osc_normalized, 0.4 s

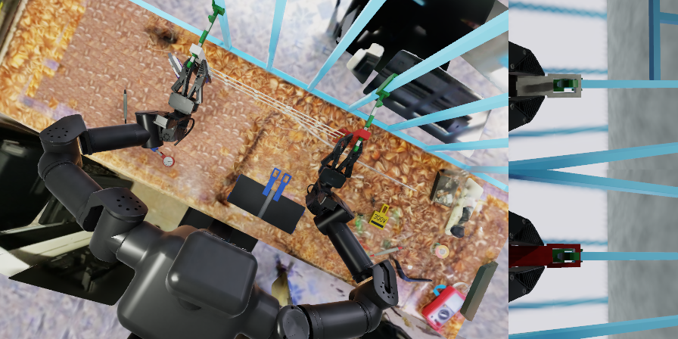R 522 -194 233, 94 8 34, 8 -100 0, 24. L 477 338 236, 94 7 34, 8 -100 -2, 24. Camera 295 32 996, -1 -1 -100, 52 -86 0

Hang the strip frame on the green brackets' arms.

[0.089, 0.007, 0.010, 0.000, 0.000, 0.000, 1.00, 0.091, 0.007, 0.010, 0.000, 0.000, 0.000, 1.00]
